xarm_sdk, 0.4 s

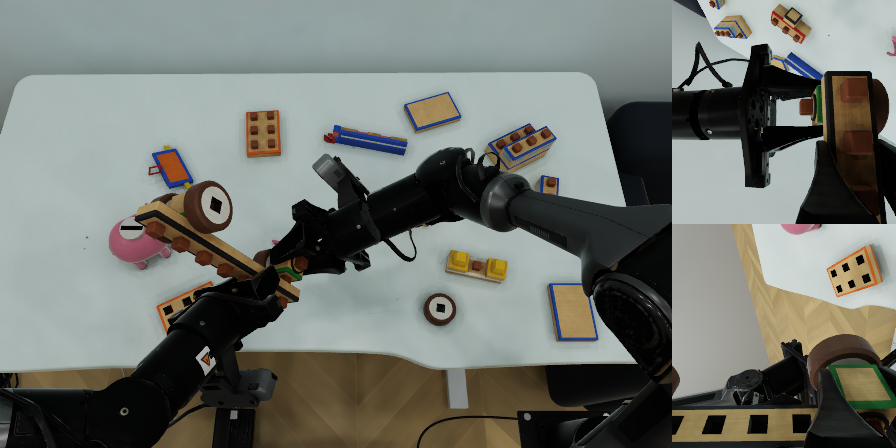R 220 62 233, -23 83 -51, -15 -55 -82, 31. L 179 91 274, 72 -41 -56, 3 83 -56, 31. Camera -3 6 854, 40 -1 -92, 0 -100 1
right.set_servo_cartesian([220.5, 61.6, 232.9, -121.8, 14.7, 6.8])
right.set_gripper_position(263)
left.set_servo_cartesian([179.1, 91.2, 274.3, -134.7, 37.4, -150.5])
left.set_gripper_position(266)

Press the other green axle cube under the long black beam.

right.set_servo_cartesian([214.7, 62.4, 233.7, -122.4, 14.8, 7.2])
right.set_gripper_position(0)
left.set_servo_cartesian([179.0, 91.1, 274.2, -134.7, 37.4, -150.6])
left.set_gripper_position(0)
